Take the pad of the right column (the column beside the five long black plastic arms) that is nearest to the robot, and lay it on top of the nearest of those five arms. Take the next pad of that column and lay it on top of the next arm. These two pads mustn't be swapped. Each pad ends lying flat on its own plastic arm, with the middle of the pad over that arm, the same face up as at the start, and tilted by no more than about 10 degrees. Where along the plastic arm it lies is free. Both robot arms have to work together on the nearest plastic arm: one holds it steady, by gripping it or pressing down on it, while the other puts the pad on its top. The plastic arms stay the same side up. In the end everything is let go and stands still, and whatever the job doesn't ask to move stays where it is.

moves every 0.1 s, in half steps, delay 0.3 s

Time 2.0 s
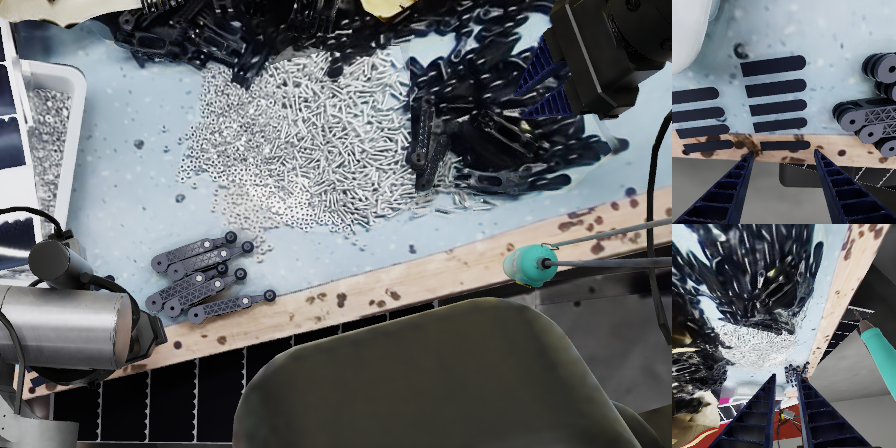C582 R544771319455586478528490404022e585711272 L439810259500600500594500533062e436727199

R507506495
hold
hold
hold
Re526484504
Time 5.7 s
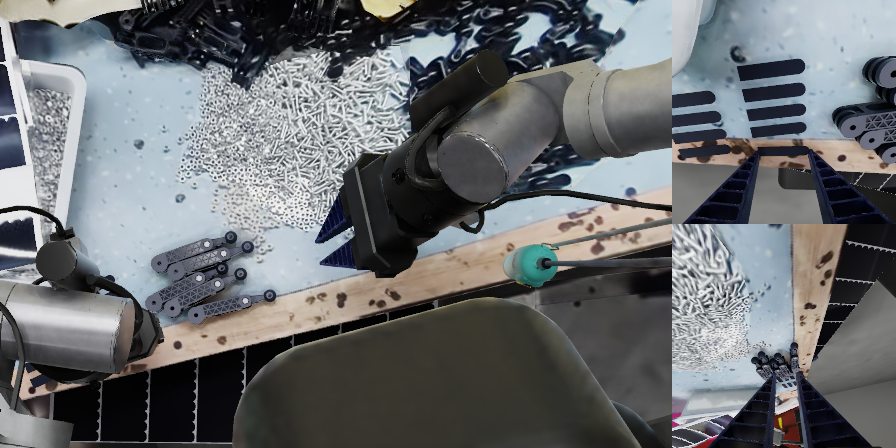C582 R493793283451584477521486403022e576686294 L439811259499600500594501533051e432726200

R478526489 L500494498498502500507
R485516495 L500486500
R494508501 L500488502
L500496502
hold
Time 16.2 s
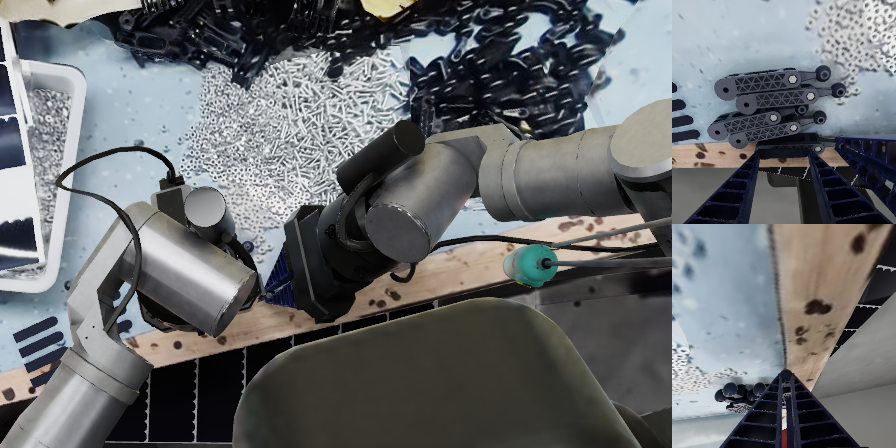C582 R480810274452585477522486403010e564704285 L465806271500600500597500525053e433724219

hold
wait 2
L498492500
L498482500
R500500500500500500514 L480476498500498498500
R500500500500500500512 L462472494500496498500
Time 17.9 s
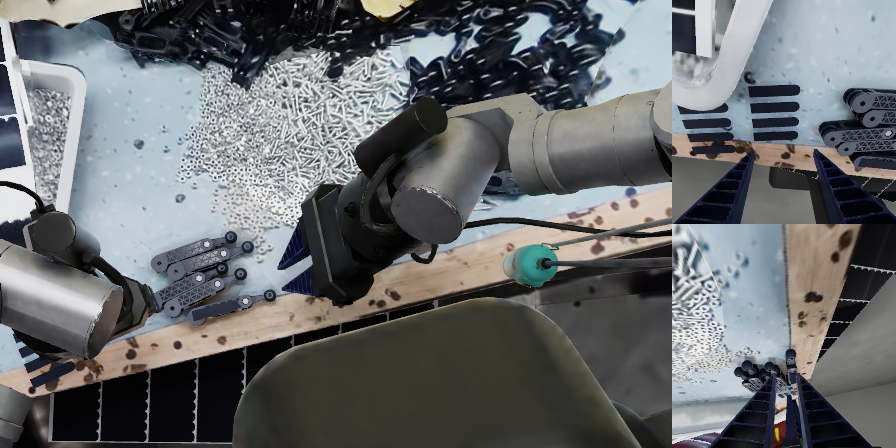C582 R486799279452585477521486403022e570695291 L437806265500600500591500541061e417718208

R508482502 L500508500
R502494500
hold
hold
hold
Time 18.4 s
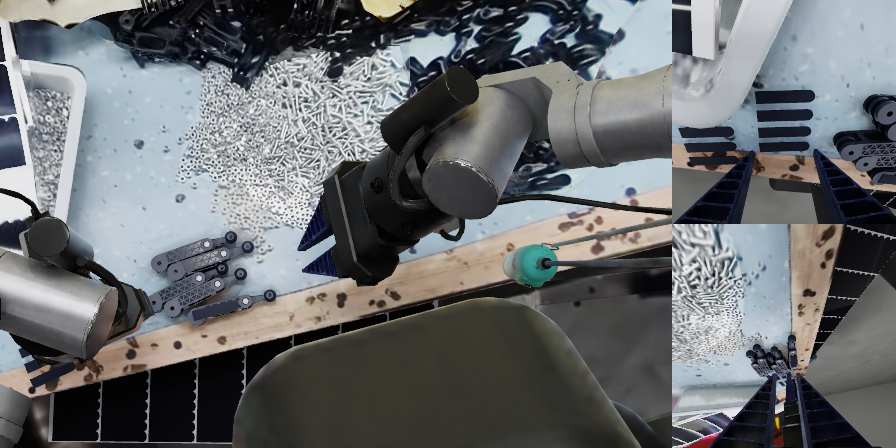C582 R490791282452585477522486403022e577688293 L436810264500600500591500542061e418719208

L498502502
L498506502
L498506500
L500506500
L500504500
L500504500
L500504500500500500495
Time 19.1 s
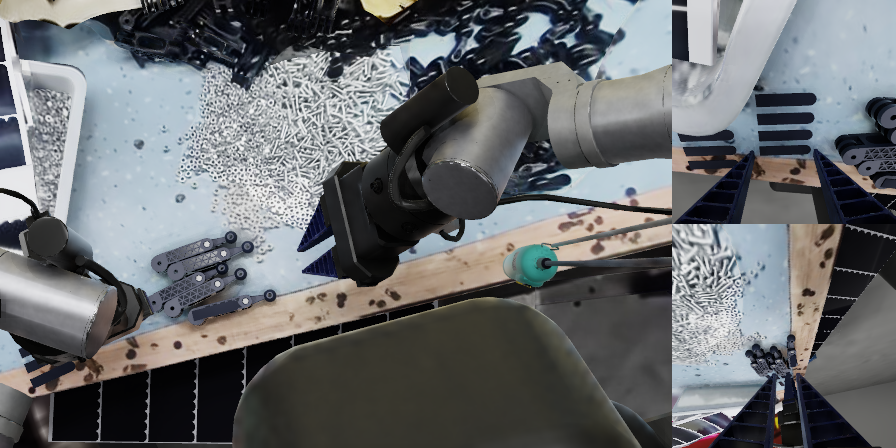C582 R490791282452585477522486403022e577688293 L435811265500600500591500542061e418719209

L500504500500500500495
L500504500500500500494
L502502500500500500494
L502500498500500500494
L502500498500500500494
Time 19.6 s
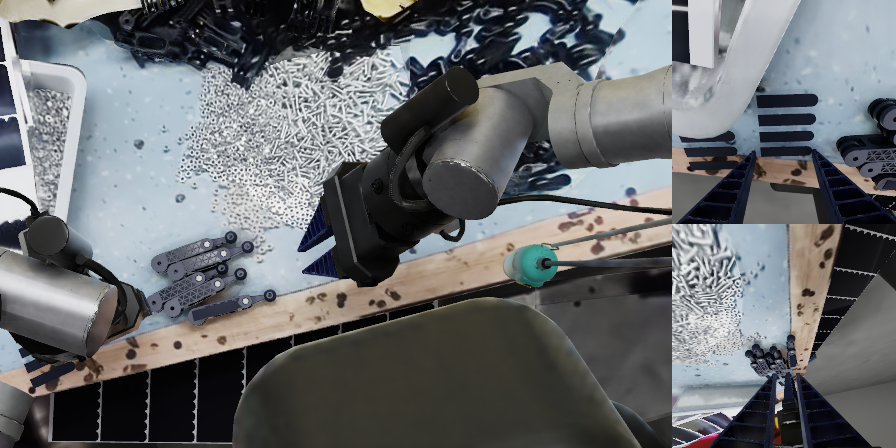C582 R490791282452585477522486403022e577688293 L435811265500600500591501542057e418719209

L500500498500500500494
L500500498500498500494
L500500498500498500495
L500500498500500500495
L500488498500500500507
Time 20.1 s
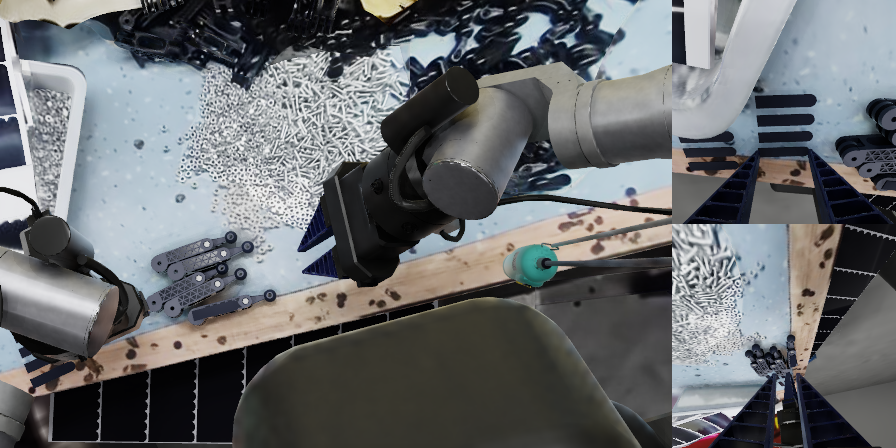C582 R490791282452585477522486403022e577688293 L435811265499600500591501542050e418719209

L500478498
L502462502
L509452504
L535454516
L556460526500498500500
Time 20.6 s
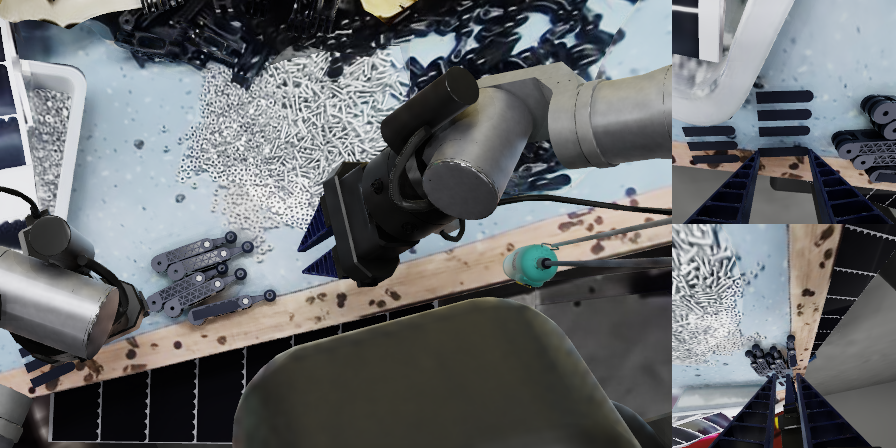C582 R490791282452585477522486403022e577688293 L436808265499600500591501542050e418719209

L573476532
L574490535
L562502526
L549506519500498500500
L528510510
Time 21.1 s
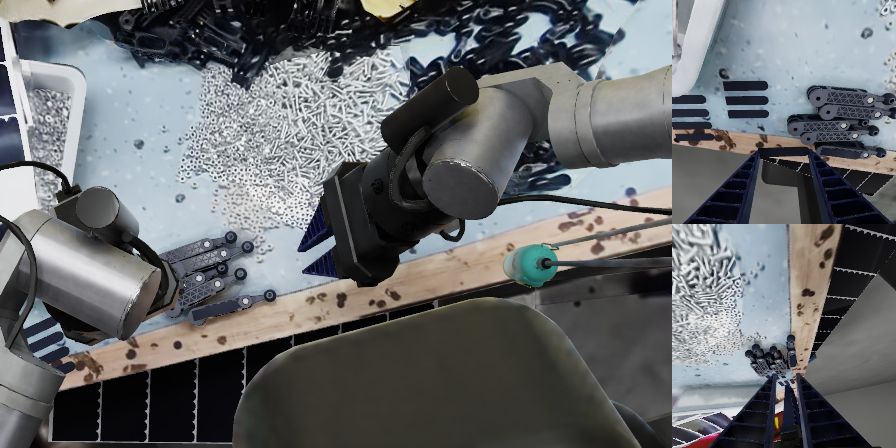C582 R490791282452585477522486403022e577688293 L446799269499600500590501543050e421720213

L515510505
L504506501e494496509
Le490494506
hold
hold
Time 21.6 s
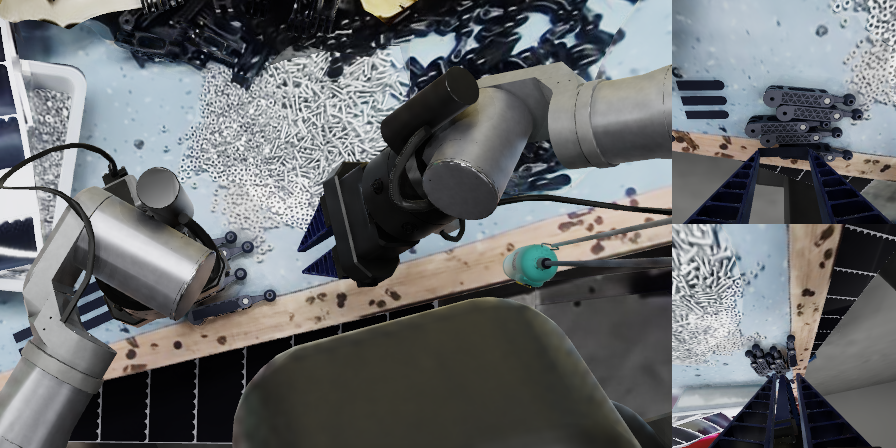C582 R490791282452585477522486403022e577688293 L457801274499600500590501544050e428722220

hold
L498508500
L498514500
L498518498
L501518496
L501516496
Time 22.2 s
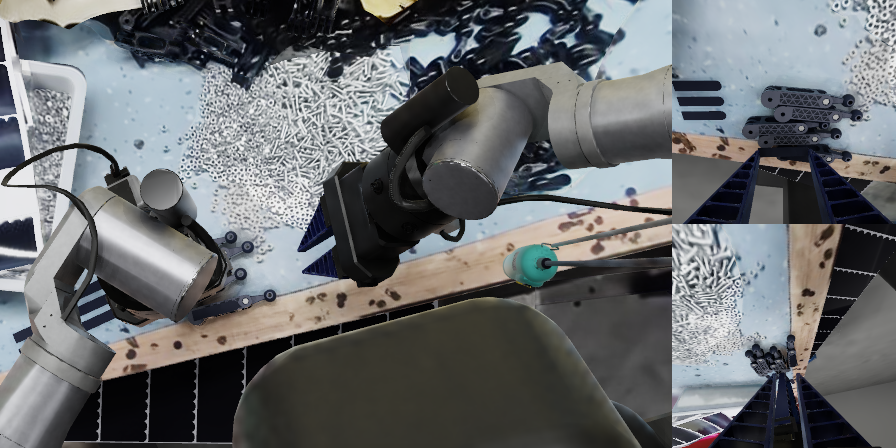C582 R490791282452585477522486403022e577688293 L458801274499600500590501544050e427721220

L500512498
L500508498
L500506498
L500504498500500500514
L500502498500500500511
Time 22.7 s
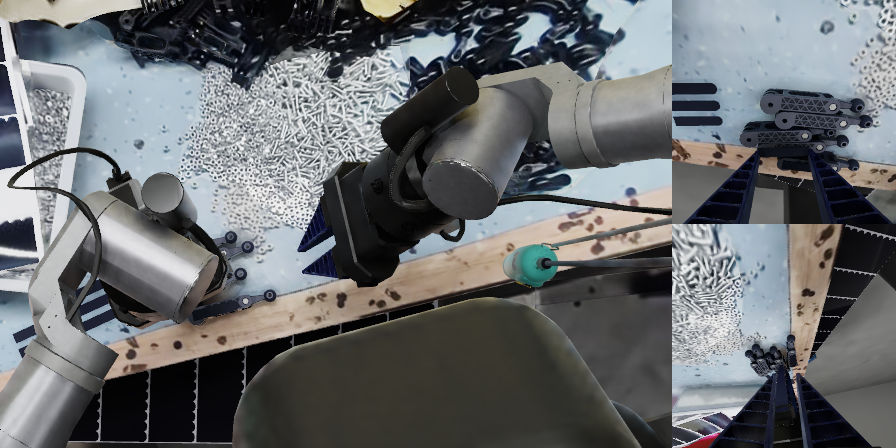C582 R490791282452585477522486403022e577688293 L457805274499600500590501544050e428722220

L500500498500500500506
L502500500
hold
hold
hold
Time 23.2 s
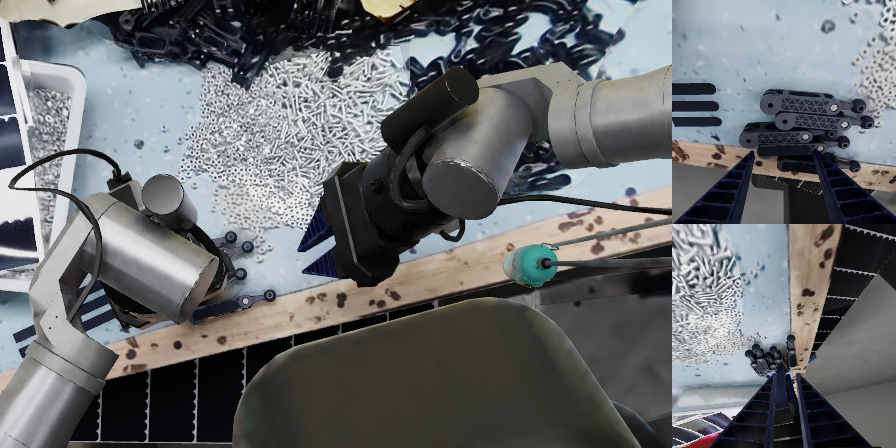C582 R490791282452585477522486403022e577688293 L458806274499600500590501544061e428722220

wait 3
L498492500
L498482500
L503464497
L508452493
L518444485
L524438475
L524450476e479490502
L518466481e476486507
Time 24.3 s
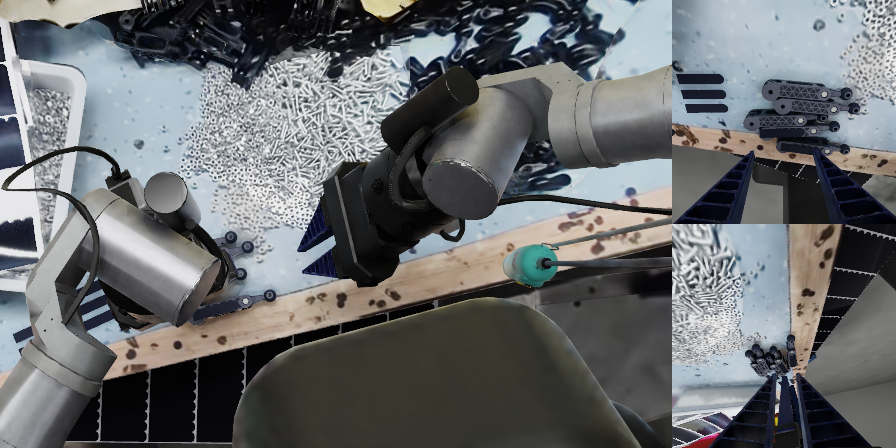C582 R490791282452585477522486403022e577688293 L459798272499600500590501544061e427721220

L506482491
L503494497
hold
hold
hold
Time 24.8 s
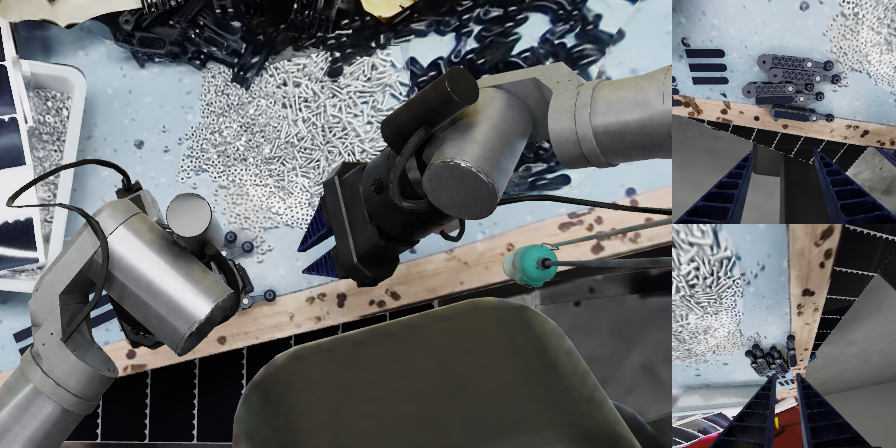C582 R490791282452585477522486403022e577688293 L463789268499600500590501544061e424720220

hold
hold
hold
hold
hold
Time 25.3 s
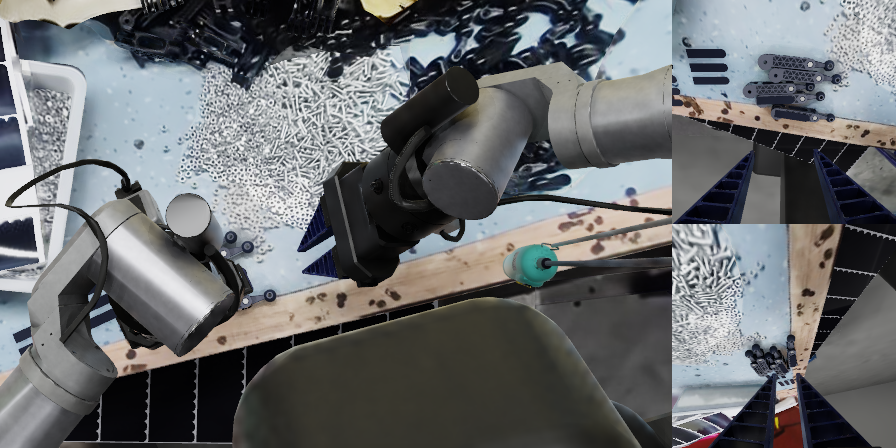C582 R490791282452585477522486403022e577688293 L463789268499600500590501544061e423720220

hold
hold
hold
hold
hold
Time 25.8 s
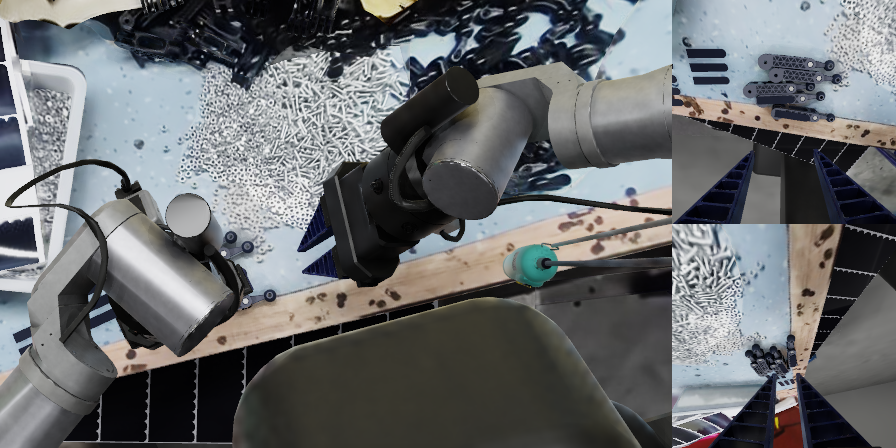C582 R490791282452585477522486403022e577688293 L463789268499600500590501544061e423720220

done
